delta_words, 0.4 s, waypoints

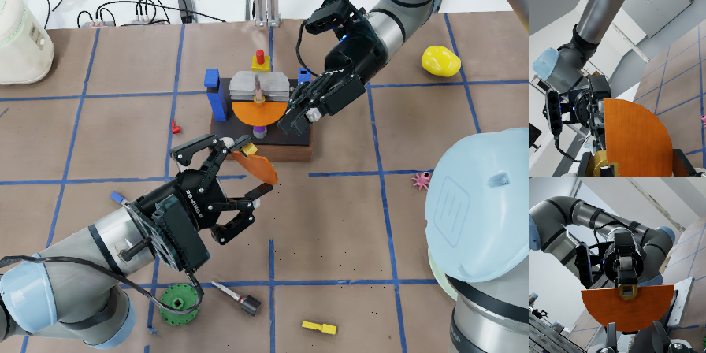R 16 473 301, -67 2 -74, -51 71 48, 33. L -35 477 242, 79 16 59, 33 70 -64, 70. Camera 802, -5 91 42, 100 5 0

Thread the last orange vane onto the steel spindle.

R left 15 up 4 near 10 tipaway 1 open 1 L right 0 close 11
